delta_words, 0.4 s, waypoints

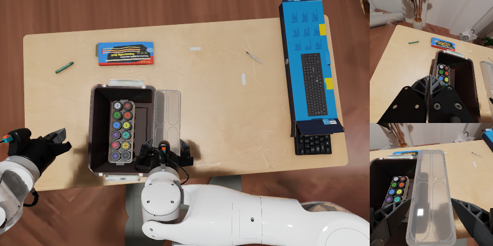R -46 701 1, -2 82 57, 100 3 -2, 81. L -325 639 31, 8 82 57, 97 -21 16, 0. Camera 875, 1 100 9, 100 -1 0

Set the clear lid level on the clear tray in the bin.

R left 149 down 3 near 5 tipnear 3 tipleft 2 close 40 L right 0 tipaway 0
